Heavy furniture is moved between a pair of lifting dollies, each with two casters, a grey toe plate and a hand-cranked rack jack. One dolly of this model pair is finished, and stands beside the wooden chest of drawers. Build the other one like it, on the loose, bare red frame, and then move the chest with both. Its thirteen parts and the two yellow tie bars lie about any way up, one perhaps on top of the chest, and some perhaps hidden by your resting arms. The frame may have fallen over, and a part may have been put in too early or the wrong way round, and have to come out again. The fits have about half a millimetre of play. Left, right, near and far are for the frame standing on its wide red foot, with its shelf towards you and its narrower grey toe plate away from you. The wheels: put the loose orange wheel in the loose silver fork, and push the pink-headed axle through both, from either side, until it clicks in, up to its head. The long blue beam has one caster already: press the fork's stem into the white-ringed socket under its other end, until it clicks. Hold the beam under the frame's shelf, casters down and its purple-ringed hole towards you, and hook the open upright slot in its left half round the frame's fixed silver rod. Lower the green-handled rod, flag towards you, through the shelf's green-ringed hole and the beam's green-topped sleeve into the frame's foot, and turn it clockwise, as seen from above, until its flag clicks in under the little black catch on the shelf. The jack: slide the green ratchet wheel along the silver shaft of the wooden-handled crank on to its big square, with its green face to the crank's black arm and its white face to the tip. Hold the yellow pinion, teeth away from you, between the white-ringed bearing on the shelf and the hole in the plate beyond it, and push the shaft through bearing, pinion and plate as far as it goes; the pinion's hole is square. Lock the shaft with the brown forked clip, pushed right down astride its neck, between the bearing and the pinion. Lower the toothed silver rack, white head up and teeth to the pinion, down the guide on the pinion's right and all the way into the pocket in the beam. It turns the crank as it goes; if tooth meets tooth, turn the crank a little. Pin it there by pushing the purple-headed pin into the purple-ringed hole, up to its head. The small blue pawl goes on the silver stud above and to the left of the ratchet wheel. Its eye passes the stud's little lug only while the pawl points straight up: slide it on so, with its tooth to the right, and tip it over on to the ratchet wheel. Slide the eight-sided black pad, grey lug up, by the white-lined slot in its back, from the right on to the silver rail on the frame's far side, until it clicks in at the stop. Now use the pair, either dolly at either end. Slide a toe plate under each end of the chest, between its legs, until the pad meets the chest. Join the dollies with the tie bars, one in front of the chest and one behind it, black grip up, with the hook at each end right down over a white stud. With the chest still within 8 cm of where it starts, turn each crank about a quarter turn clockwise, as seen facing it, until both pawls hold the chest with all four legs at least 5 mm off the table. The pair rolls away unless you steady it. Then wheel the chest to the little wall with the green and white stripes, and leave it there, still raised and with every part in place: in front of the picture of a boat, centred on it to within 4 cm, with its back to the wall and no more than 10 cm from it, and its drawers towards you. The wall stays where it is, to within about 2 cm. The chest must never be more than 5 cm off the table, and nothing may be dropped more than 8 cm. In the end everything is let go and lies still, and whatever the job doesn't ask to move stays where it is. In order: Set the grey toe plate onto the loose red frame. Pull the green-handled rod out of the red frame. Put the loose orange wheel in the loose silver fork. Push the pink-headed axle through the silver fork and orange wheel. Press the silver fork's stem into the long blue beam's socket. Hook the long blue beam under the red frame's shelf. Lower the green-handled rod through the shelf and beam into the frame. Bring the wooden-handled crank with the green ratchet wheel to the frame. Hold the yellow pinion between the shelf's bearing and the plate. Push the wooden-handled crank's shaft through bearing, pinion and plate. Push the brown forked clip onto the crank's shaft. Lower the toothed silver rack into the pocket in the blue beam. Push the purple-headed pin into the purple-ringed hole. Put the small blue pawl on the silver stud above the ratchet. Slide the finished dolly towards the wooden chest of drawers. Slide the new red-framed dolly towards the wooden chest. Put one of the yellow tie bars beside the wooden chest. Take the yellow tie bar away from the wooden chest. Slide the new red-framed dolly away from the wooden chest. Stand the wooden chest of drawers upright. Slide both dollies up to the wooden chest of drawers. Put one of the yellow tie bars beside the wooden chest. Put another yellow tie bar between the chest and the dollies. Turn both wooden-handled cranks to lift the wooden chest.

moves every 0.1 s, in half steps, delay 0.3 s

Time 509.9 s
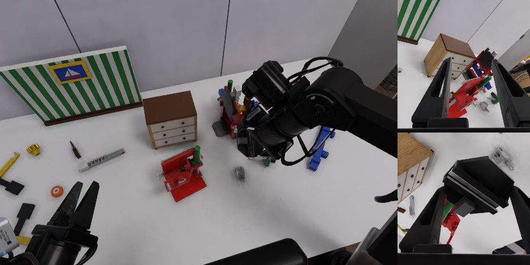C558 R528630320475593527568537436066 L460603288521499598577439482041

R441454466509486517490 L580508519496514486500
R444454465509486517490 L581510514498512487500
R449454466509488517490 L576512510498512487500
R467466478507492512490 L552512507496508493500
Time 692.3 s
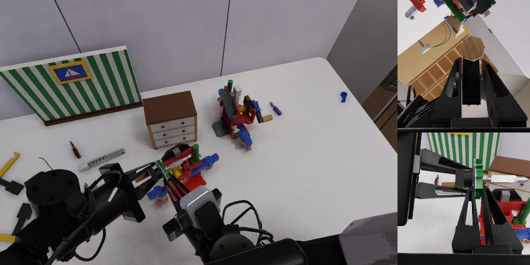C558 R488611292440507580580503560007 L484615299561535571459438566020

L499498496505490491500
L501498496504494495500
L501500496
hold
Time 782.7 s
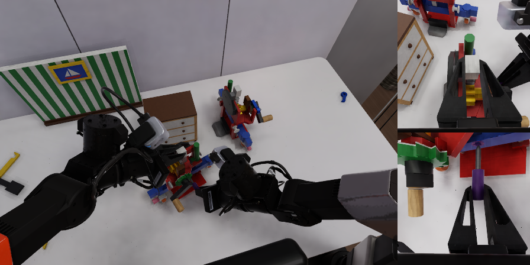C558 R501656301434568530573550547011 L495626313573549548555500416014

R492498512
R492498514
R492498514
R492498514
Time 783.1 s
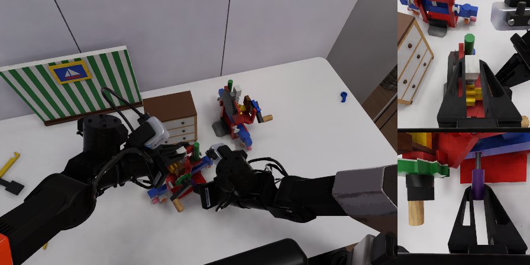C558 R500656303434568531573550547011 L495626313573549548555500416014

R492498514
R492498514
R492498512
R495498509
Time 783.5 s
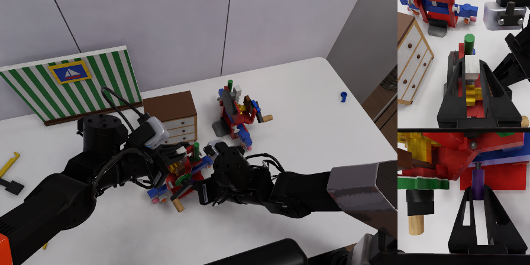C558 R499656305434568531573550547011 L495626313573549548555500416014

R498498506
R499498504
R499498504
R499498504
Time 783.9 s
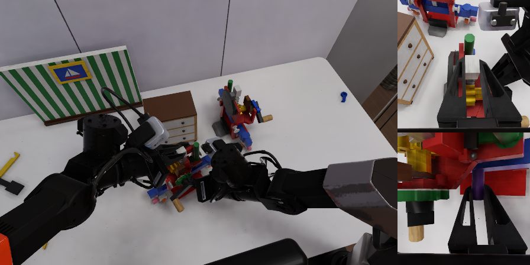C558 R498656306434569530573549547011 L494626313573549548555500416014

R499498504
R499498504
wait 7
R499500502501500502514
R499500502501500502510
R500500500500500500507
R504504493
R502504492
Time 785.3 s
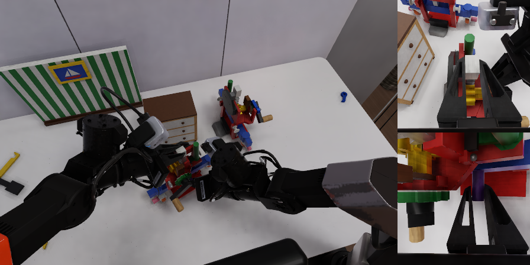C558 R497655308432567532572551547021 L494626314573549548555500417014

R499500496
R513488491
R527474485
R542462485
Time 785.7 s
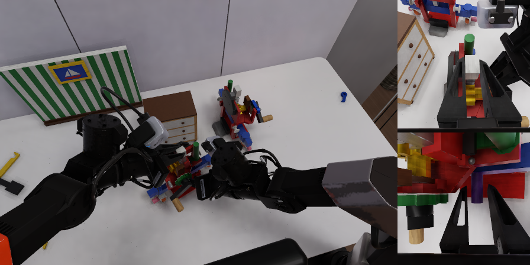C558 R498655308433568531573550547021 L494626314573549548555500417014

R549454489501502502500
R559472511501506498514
R566486532499510496514
R548498529497510495508
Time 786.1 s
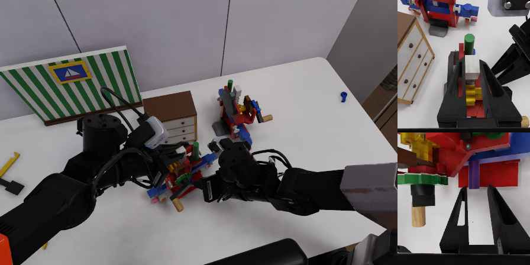C558 R504651305434569531574549547021 L494626314573549548555500417014

R548502529498510493500
R555506533498510493500
R566504545498514493500
R546502528497510495500
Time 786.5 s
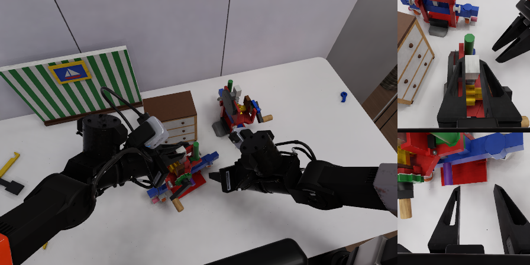C558 R513650310439571534578546542034 L494626314573549548555500417014

R546502528497510495500
R554504535498510493500
R565504547498514491500
R543500530499510496500
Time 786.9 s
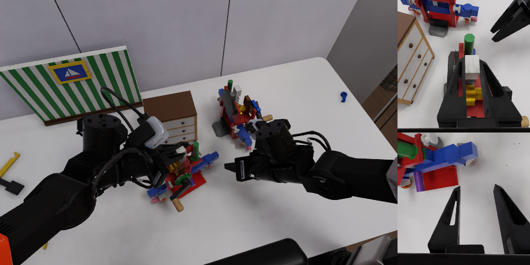C558 R524651317445574537583543536034 L494626314573549548555500417014

R541500531499510496500
R552506534498512493500
R565508547498516491500
R541506529497510495500
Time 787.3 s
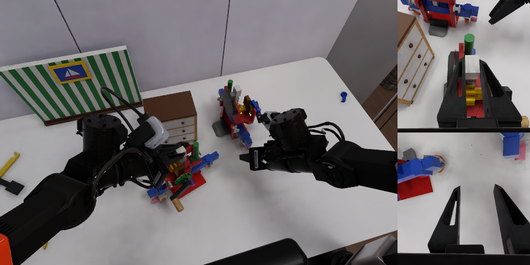C558 R533652324451577540587539530034 L494626314573549548555500417014

R540504528497510495500
R551508534498510493500
R557508540498512493500
R557508540498514493500
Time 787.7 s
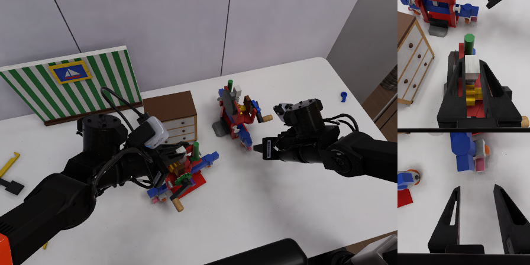C558 R543652330458580544591535523034 L494626314573549548555500417014

R558508542498514493500
R564508546497514491500
R543506531497510495500
R543506531497510495500
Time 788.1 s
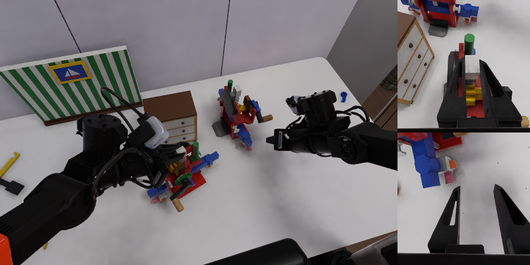C558 R555654338466582547594531514034 L494626314573549548555500417014

R554508535498510493500
R566508545497514491500
R547508531495510494500
R545508532497510495500
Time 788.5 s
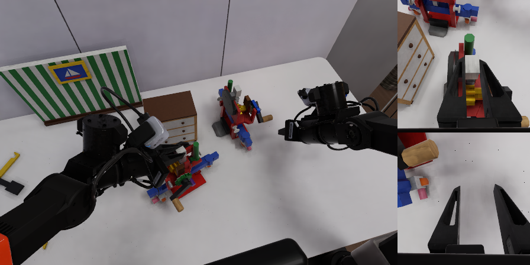C558 R565654345474584548596526508034 L494626314573549548555500417014

R554508537498512493500
R566508545497514491500
R547508531498510493500
R545510530497510495500
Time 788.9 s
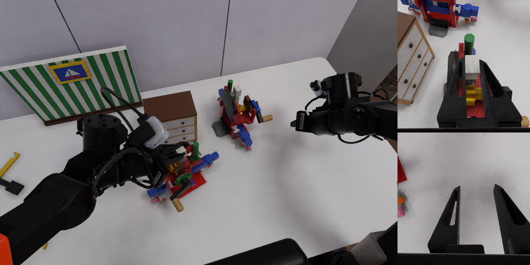C558 R575655351481585549598522500034 L494626314573549548555500417014

R554510535498510493500
R569508543496514493500
R548508529495510494500
R547510531497508495500
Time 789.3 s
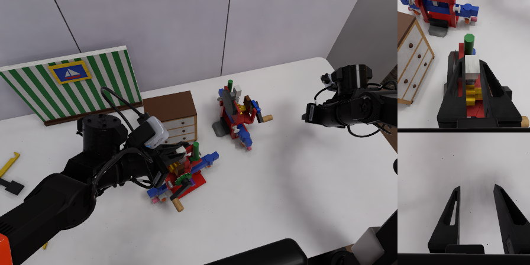C558 R585656358488586549598517493034 L494626314573549548555500417014

R554510535498510493500
R569510543497514491500
R545510530495510494500
R545512532497510495500
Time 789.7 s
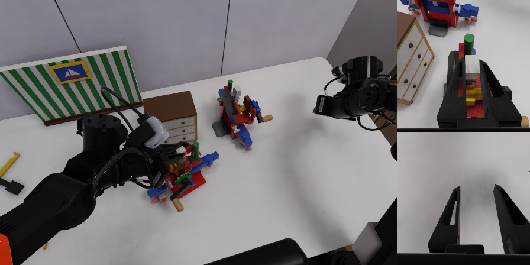C558 R595657364496587548598513486034 L494626314573549548555500417014

R554512535498510493500
R565510540498512493500
R547512531497510495500
R538510528497508495500
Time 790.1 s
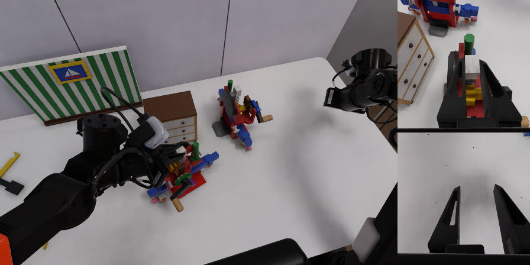C558 R605658371503588548598508479034 L494626314573549548555500417014

R532510524497508495500
R533508522499508496500
R526508518499506498500
R521506514499506498500
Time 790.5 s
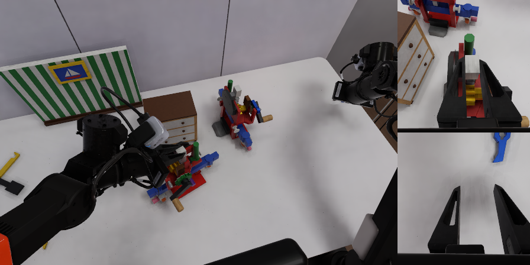C558 R613659377509588546596504473034 L494626314573549548555500417014

R519504512
R516506509498504499500
R516504509498504499500
R514504508499504498500
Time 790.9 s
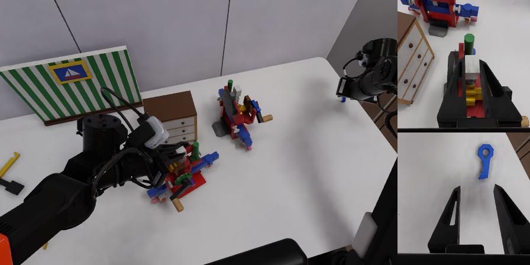C558 R617659380513588546596502471034 L494626314573549548555500417014

R516504509
R511504505
R506504502
hold
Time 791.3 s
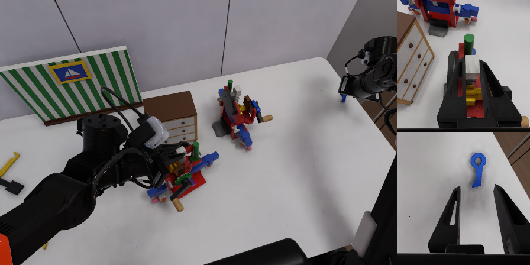C558 R619659381515588545595500469034 L494626314573549548555500417014

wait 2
R499516504499500498492
R498526506499500496492
R498532506499498498495
R493528504
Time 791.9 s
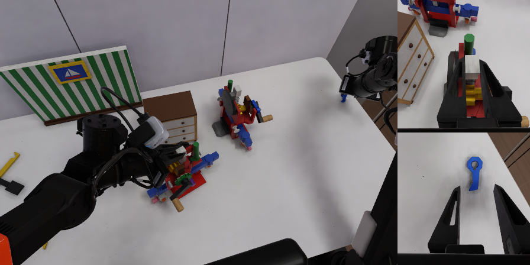C558 R620660382516588545595500468031 L494626314573549548555500417014

R493518502498498499500
R496514505
R498514506
R502516509
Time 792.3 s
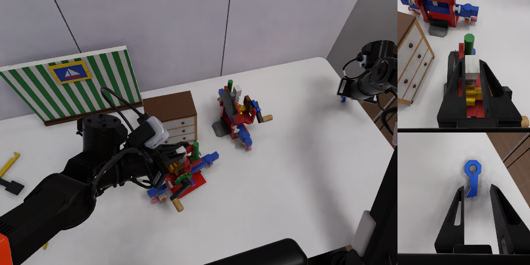C558 R621664383517588545595499468026 L494626314573549548555500417014

R503516509
R504512507501500498500
R501506504
R498504501
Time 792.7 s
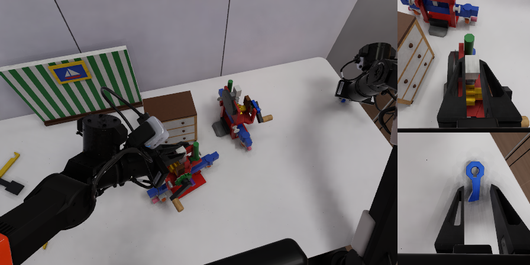C558 R621667384517588544595498468026 L494626314573549548555500417014

R498504499500500500474
R498504499500500500474
R499504498498500499487
R499502498498500501493
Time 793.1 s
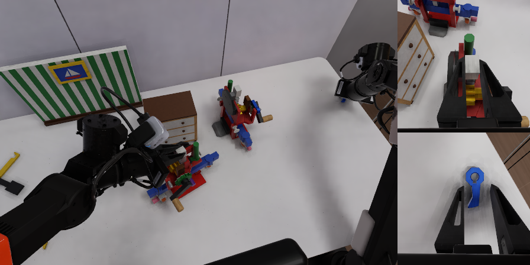C558 R621667385517587545595498468013 L494626314573549548555500417014

R499504498498500501493
R498504499500500500493
hold
hold
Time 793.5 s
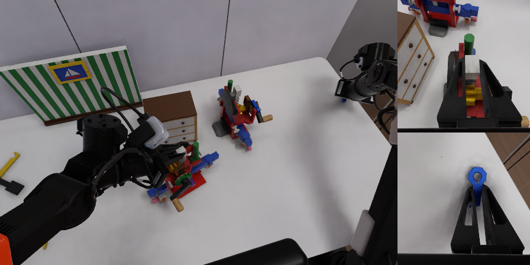C558 R622667385518587545595498468008 L494626314573549548555500417014

hold
hold
R499480498
R499458498
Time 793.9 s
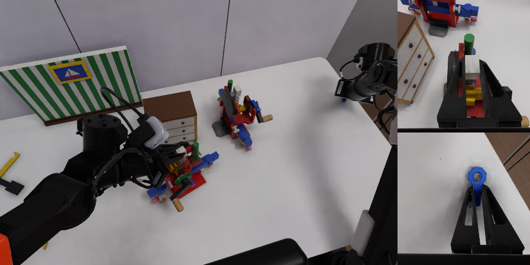C558 R622667385518587546595498468008 L494626314573549548555500417014

R482448490501488490493
R470444489506476479493
R454448480506468473493
R453452476506468473493
R452456471505470475493
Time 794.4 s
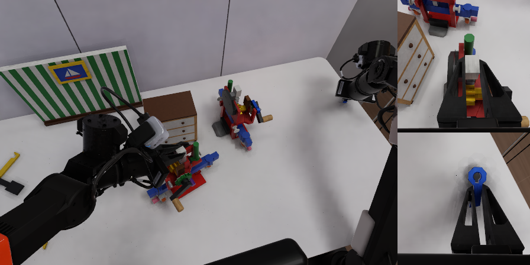C558 R619664382520588543597490476008 L494626314573549548555500417014

R453458469505470475493
R448458470505470475493
R446458470504470474493
R447460468503468476493
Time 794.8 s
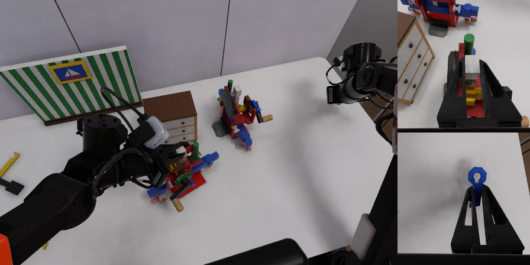C558 R609659376525584547596472498008 L494626314573549548555500417014

R447460468503468476493
R448462466505470476493
R446462465505470476493
R448464464503468476493
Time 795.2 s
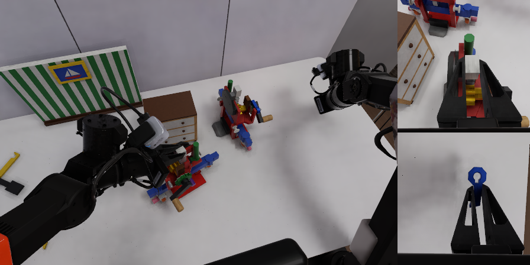C558 R599655369529581551587456520008 L494626314573549548555500417014

R448464464503468476493
R450464464504468478493
R450464464504468478493
R452464465504470478493
